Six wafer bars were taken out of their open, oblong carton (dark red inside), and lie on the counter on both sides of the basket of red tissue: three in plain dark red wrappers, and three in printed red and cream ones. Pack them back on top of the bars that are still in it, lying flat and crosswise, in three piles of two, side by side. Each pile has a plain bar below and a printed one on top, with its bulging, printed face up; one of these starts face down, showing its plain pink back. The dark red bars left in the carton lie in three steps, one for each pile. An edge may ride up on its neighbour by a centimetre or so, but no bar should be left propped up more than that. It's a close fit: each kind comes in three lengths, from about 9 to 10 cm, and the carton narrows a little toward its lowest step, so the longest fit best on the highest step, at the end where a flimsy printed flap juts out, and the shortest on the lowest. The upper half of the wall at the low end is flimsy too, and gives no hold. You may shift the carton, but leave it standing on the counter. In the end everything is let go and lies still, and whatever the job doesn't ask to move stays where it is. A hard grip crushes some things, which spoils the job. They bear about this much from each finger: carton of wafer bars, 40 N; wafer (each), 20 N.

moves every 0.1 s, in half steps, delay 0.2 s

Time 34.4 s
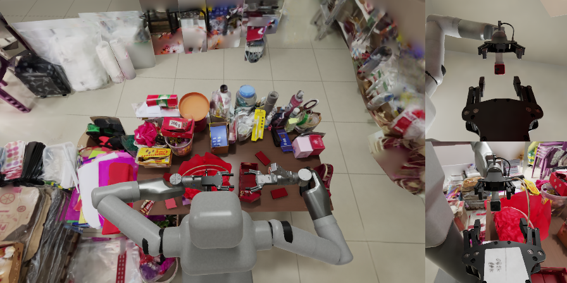C560 R540757341401512500500505600070e625750264 L523752341600492499502509600059e389728312

L418536499436504506500
L412538499435500508500
L408540497433496509500
L407538499435492508500
L402538500436486509500
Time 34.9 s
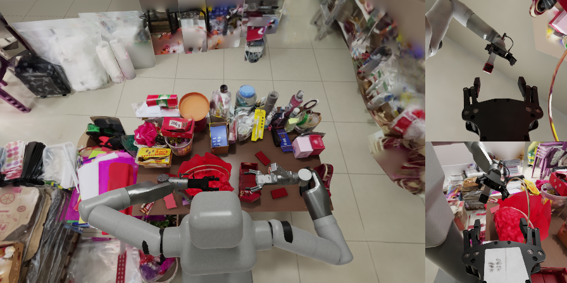C560 R540757341401512500500505600070e625750264 L505760339600497497504560580069e382726298

L400540500438482510500
L397540500442476512500
L397540500446472513500
L395538501449466516500
L397536503450462518500
